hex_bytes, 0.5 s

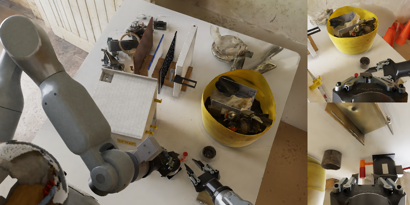R 123 1094 328, -44 54 72, -86 -1 -52, 31. L 70 946 308, 56 75 37, 55 0 -84, 0. Camera 1156, 0 89 46, 100 0 0

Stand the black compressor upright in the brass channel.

80598A7437966807C43EC8067FC802800800800FFF
